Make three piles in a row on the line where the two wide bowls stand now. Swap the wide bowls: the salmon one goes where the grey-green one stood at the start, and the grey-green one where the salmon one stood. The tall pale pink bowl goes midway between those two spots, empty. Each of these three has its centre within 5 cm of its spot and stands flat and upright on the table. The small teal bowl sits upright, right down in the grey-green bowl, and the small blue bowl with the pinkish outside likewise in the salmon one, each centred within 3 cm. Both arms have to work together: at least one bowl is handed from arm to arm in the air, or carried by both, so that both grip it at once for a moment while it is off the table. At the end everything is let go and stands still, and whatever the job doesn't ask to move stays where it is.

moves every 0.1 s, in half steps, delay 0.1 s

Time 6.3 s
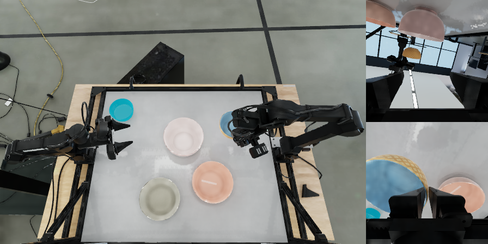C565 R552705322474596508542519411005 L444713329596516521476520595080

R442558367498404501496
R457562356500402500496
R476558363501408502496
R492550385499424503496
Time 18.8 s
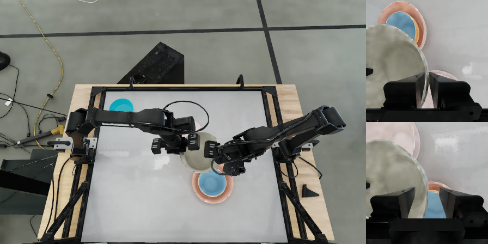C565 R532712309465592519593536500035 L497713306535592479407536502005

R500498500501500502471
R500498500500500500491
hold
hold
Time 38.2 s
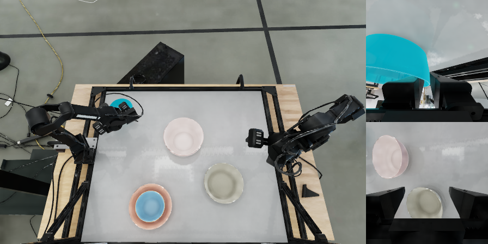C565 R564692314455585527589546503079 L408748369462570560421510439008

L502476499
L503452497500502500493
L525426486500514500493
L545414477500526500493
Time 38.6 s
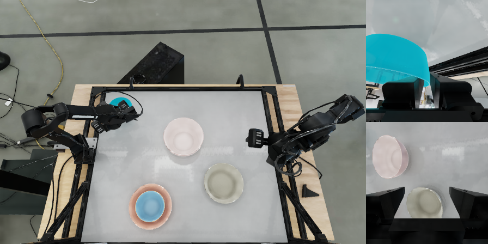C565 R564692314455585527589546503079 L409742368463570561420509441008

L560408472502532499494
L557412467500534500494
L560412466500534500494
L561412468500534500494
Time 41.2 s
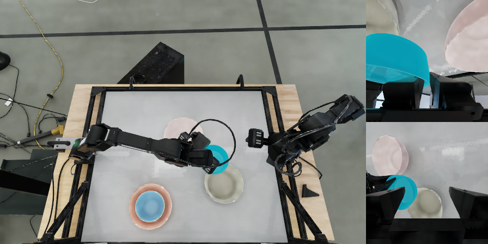C565 R564692314455585527589546503079 L523721311557573538436510576008

L568530419506534494494
L539518452505520496494
L515506481502508499494
L503500497
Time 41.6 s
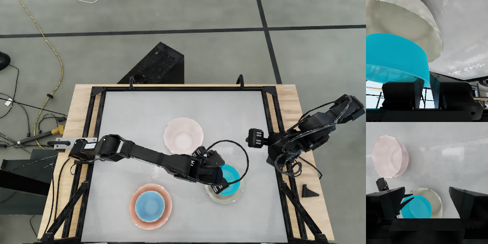C565 R564692314455585527589546503079 L535727297566570527454509589008

hold
hold
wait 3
L502512499
L506522498
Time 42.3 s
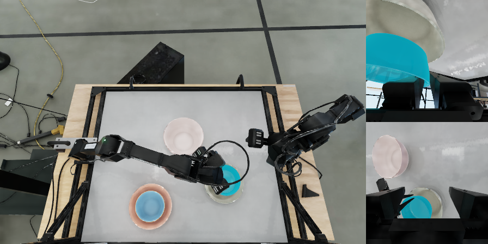C565 R564692314455585527589546503079 L535727297566570527454509589008

L506530498
L505532496
L505530496
L503522497
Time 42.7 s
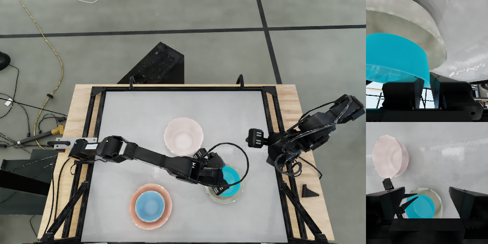C565 R564692314455585527589546503079 L536733297566570527454509589008

L499522498
L500524500
L500530500
L500532500
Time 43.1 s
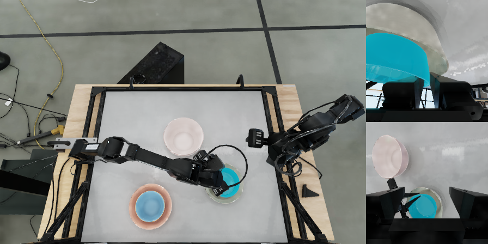C565 R564692314455585527589546503079 L536738296566570527454509589008

L500532500
L500520500
L498516501
L500518500
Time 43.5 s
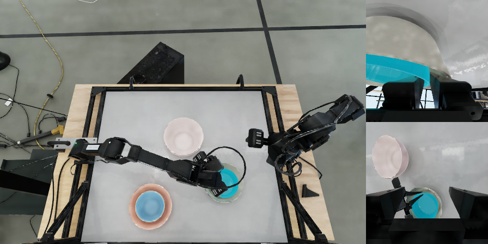C565 R564692314455585527589546503079 L536742296566570527454509589008

L498520501
L498514501
L496514501501500502514
L496514501501500502509
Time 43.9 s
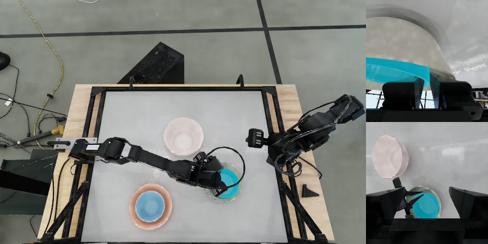C565 R564692314455585527589546503079 L537743296567569527454510588008

L497510499501500502506
L500506500
hold
hold
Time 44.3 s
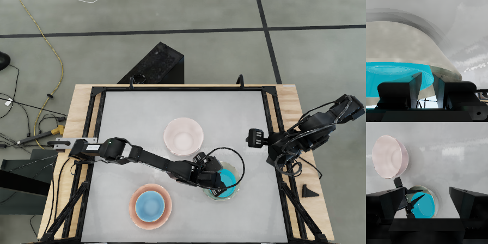C565 R564692314455585527589546503079 L536745297566570527454509588016

L498474501
L497448505
L475418512495494504527
L454404521489488506527
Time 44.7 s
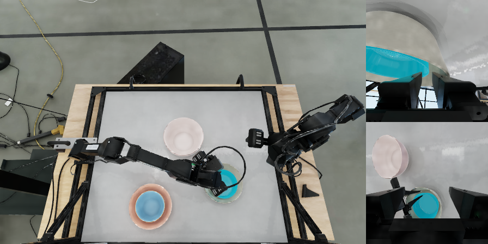C565 R564692314455585527589546503079 L535739297565571527454509588021

L428412532480480511517
L412424535475476514500
L408440534476476516500
L413444530480476515500
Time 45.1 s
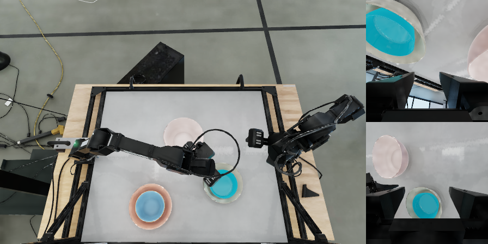C565 R564692314455585527589546503079 L521721302556579526441516579042

L451466518488486508500
L483488507496496501500
hold
hold
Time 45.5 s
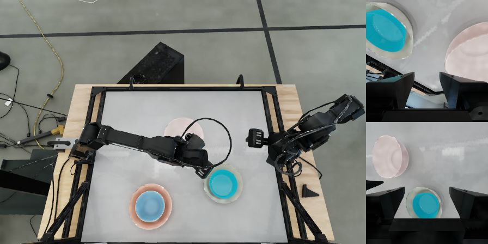C565 R564692314455585527589546503079 L513716305550583525433518572042

hold
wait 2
L488506523495494504500
L453526576482480516500
L404550632464460531500
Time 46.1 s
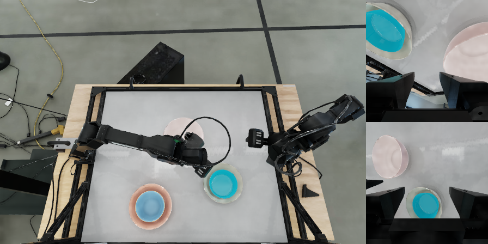C565 R564692314455585527589546503079 L511716308548585523431519570042

L360562653451446537500
L338558630446440534500
L350544589450446527500
L399526545465464516500
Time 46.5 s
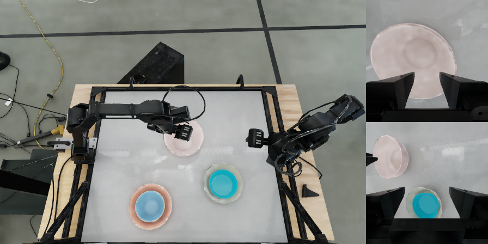C565 R564692314455585527589546503079 L484726335521598506407518533042

L458510514485484505500
L492502501
hold
hold
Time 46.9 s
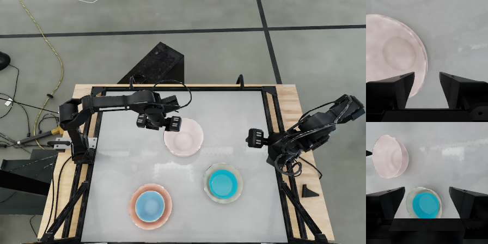C565 R564692314455585527589546503079 L475727338517599497404517521042

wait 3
L502510499
L504524499
L504530499
L504532499
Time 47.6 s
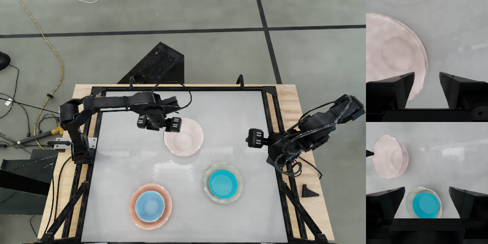C565 R564692314455585527589546503079 L476730338517599497404517521042

L504530501
L504522499
L504520499
L502524499
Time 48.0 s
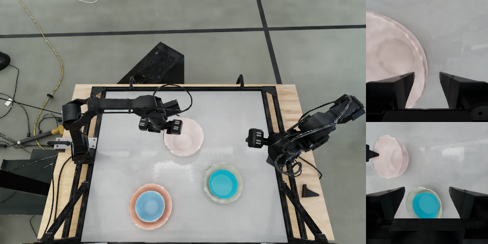C565 R564692314455585527589546503079 L476735338517599497404517521042

L502518499501500502460
L500506500501500502460
L501498502500500500471
L501500502500500500492
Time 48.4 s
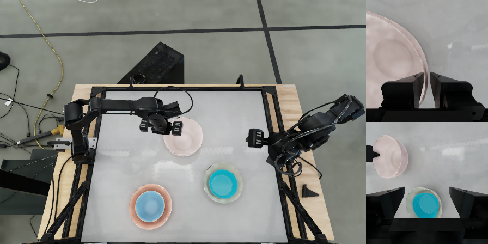C565 R564692314455585527589546503079 L477738338516599497404516521008

hold
hold
hold
L501476497
L501452496
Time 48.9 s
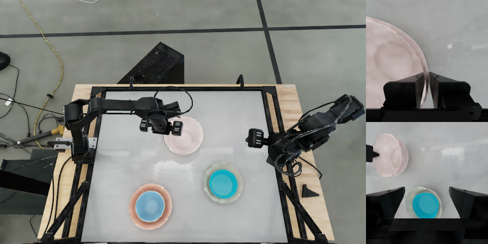C565 R564692314455585527589546503079 L477737338516599497404516521006

L501432479499506498496
L500424460500512500496
L501454472500508500496
L499484492
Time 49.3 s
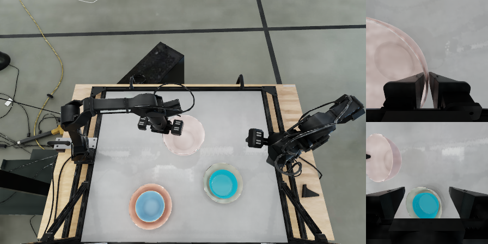C565 R564692314455585527589546503079 L477725333516599497405516525006

hold
hold
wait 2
L505506482500506500496
L513518435500518500496
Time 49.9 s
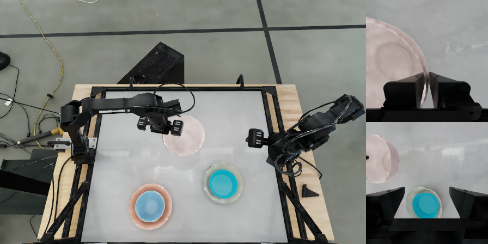C565 R564692314455585527589546503079 L477724332516599496405516526006

L516530381500532500496
L509538352500540500496
L499536360498538501496
L494526403498526501496
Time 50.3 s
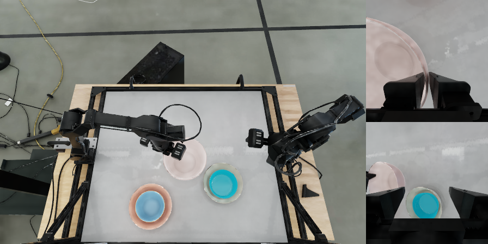C565 R564692314455585527589546503079 L478731306514599493414516549006

L495510459500510500496
L498502492
hold
hold
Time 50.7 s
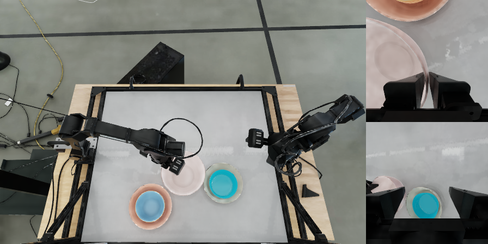C565 R564692314455585527589546503079 L478732301514599492416516552006

hold
L500502494
L502504487
L502504487
L501504491
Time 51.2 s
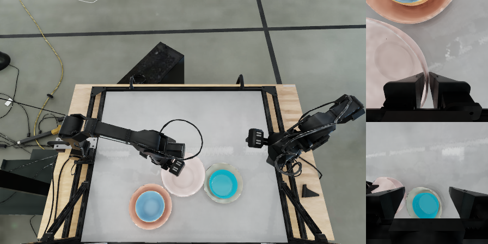C565 R564692314455585527589546503079 L478733300514599492416516553006

L501504491
L501506491
L499506492
L499506492
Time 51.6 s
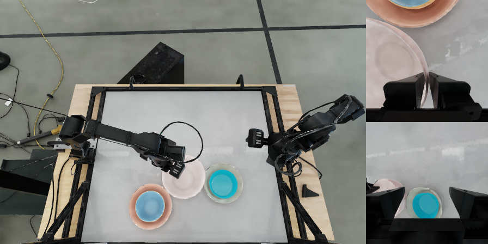C565 R564692314455585527589546503079 L478734298514599492416516553006

L500504494
L501506496
L502510499
L500512500
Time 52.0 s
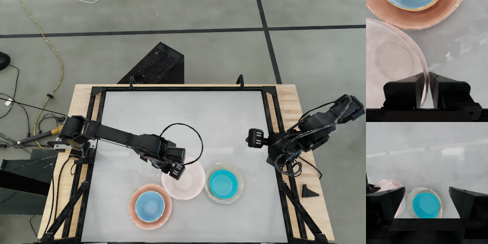C565 R564692314455585527589546503079 L478735297514599492416516552006

L500508500
L500506500
L500508500
L498508501
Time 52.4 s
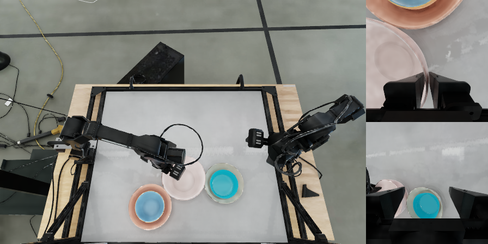C565 R564692314455585527589546503079 L478736297514599492416516552006

L498510501
L500508500
L499504498500500500522
L502502499499500498522
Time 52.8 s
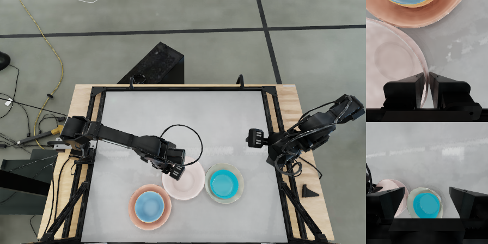C565 R564692314455585527589546503079 L478738297514599492416516552007

L500502500500500500517
hold
hold
hold
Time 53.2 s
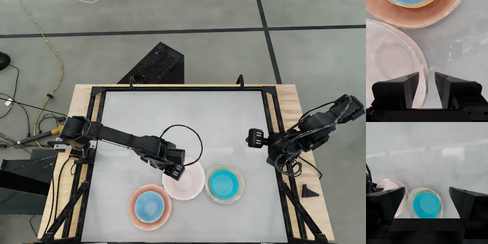C565 R564692314455585527589546503079 L478738297514599492416516552026

hold
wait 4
L500500500500500500483
L502498499499500498483
L500500500500500500490
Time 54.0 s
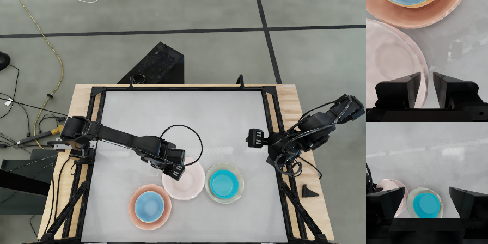C565 R564692314455585527589546503079 L478738297514599492416516552015

hold
hold
hold
hold
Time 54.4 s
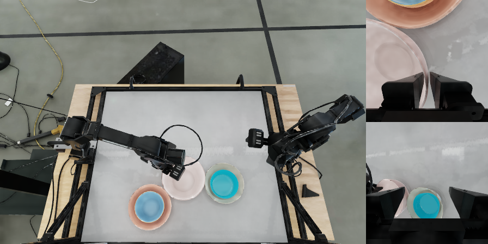C565 R564692314455585527589546503079 L478738297514599492416516552009

hold
hold
hold
hold
L501500497
L503498497
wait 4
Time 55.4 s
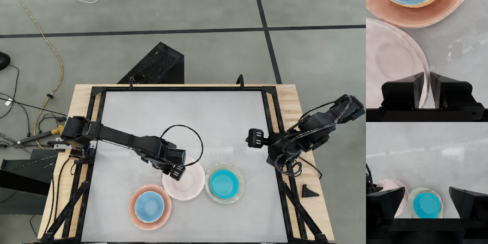C565 R564692314455585527589546503079 L478738297514599492416516552009

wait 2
L500500500500500500518
L500500500500500500518
L500500500500500500511
hold
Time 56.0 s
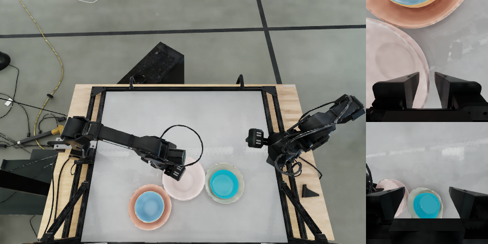C565 R564692314455585527589546503079 L478738296514599492416516552025

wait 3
L496476501
L492450502
L479424488503492497540
L465410471507484496540
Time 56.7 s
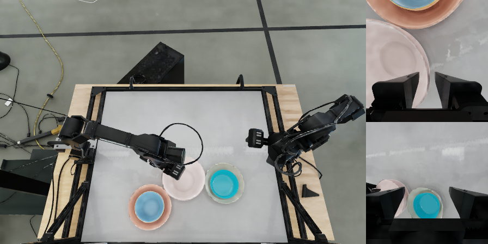C565 R564692314455585527589546503079 L477731296514599493416516552032

L452416448511474496529
L444428436513468496510
L437434430515466495500
L441434429515466495500
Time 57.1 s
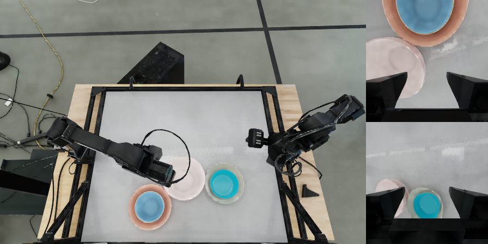C565 R564692314455585527589546503079 L468715285517598504408514537068

L443438434515468495500
L447442440513470496500
L470466466508482498500
L490488489504494501500
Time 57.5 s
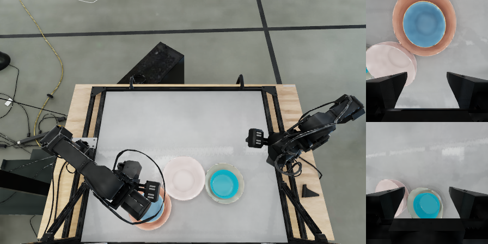C565 R564692314455585527589546503079 L458704272519597517403515519068

hold
hold
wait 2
L499506496500498500500
L498526486503490501500
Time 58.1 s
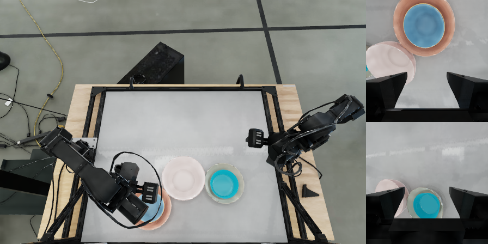C565 R564692314455585527589546503079 L457703272519597518403516518068

L491548471507484502500
L483568461511476503500
L478580457513472502500
L472586459516470497500
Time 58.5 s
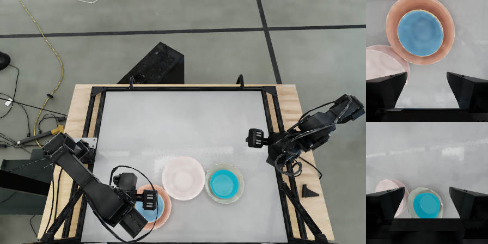C565 R564692314455585527589546503079 L455714266515596525401514507068

L469584464515472495500
L470574472515474493500
L474556479511480494500
L482536489507488496500
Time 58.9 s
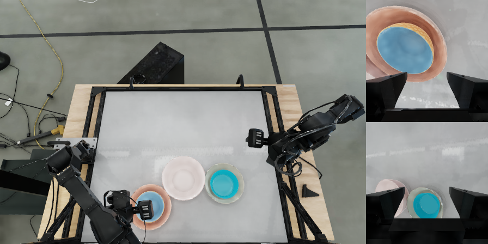C565 R564692314455585527589546503079 L450730259512592537402518490068

L494514496503496497500
hold
hold
hold
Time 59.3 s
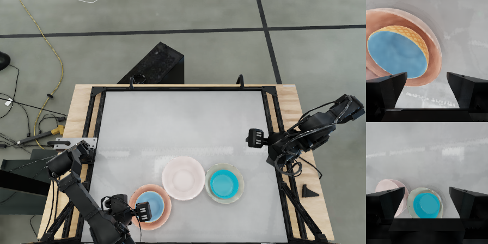C565 R564692314455585527589546503079 L448733258513591540403520487068

hold
R489514487499498498500
R466548448494498496500
R449596403491500490500
R453636376490500489500
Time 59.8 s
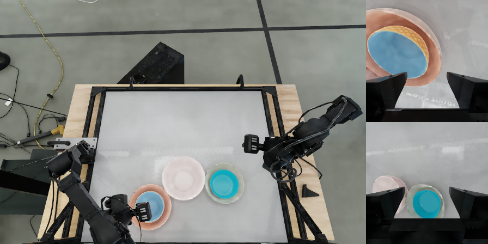C565 R558702305458587524590543503079 L448733258513591540403520487068

R477650377492500488500
R499638401494500489500
R510592440496502493500
R507538477
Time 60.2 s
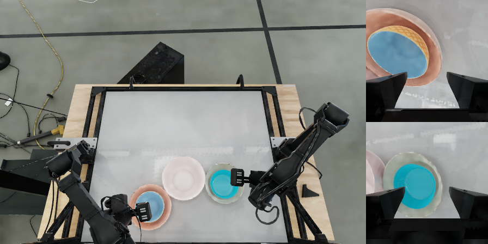C565 R555728285464591520593537500079 L448733258513591540403520487068

R503508495
hold
hold
hold
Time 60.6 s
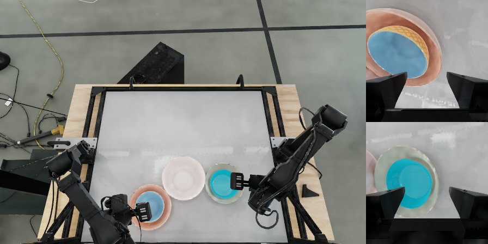C565 R556729284465591520593536500079 L448733258513591540403520487068

hold
R496508499500500500489 L500508500
R494516500500500500489 L503516501
R492520501500500500493 L503520501
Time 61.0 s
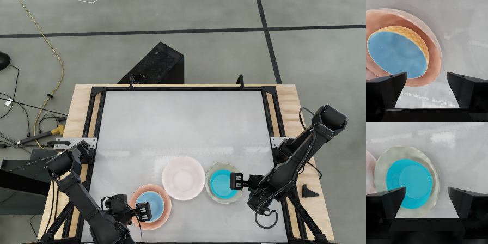C565 R555730285464591520593536500069 L448734258513591540403520487068

R494520502 L504518501
R496516501 L503516501
R496512499 L501512502
R496512499 L501512502
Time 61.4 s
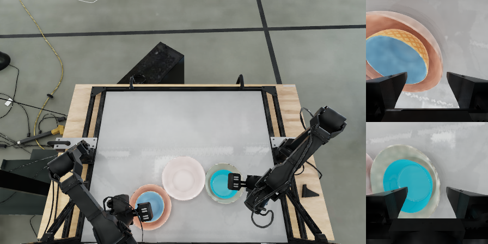C565 R554734285464591520593536500068 L449737258513591540403520487068

R496512501 L502510499
R498512501 L502510499
R496510501 L501510502
R496510499 L501510502
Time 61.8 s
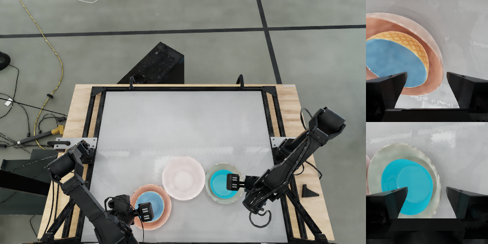C565 R553736285465591520593536500068 L449739258513591540403520487068

R496510499 L501510502
R498510501 L503508501
R498510501 L501508502
R498508501 L501506502
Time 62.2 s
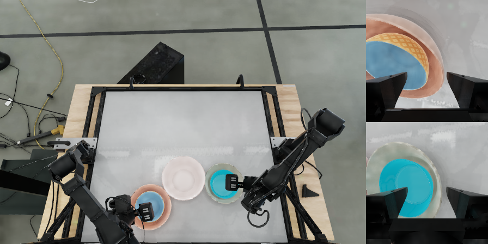C565 R553738285465591520593536500068 L449741258513591540403520487068

R498508501 L501508502
R498508501 L501508502
R498508501 L503510501
R498508501 L502510499
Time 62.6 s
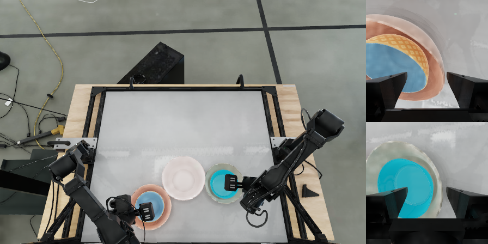C565 R552739285465591520593536500068 L450742258513591540403520487068

R498510501 L501510502
R498506501500500500487 L501506502500500500490
R498502501500500500487 L501502502500500500490
R500500500501500497492 L500500500500500500494
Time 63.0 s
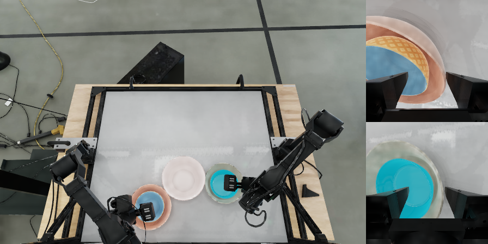C565 R552740285464591520593536500060 L450743259513591540403520487062

hold
hold
hold
hold
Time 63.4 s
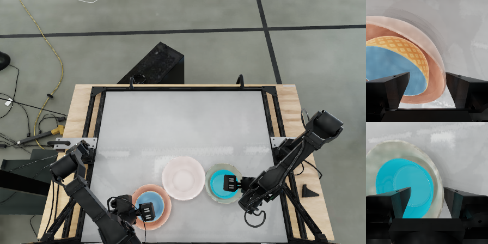C565 R552740285465592521594535500056 L450743259513591540403520487059

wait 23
L498502501500500500495
L500500500500500500495
hold
hold
hold
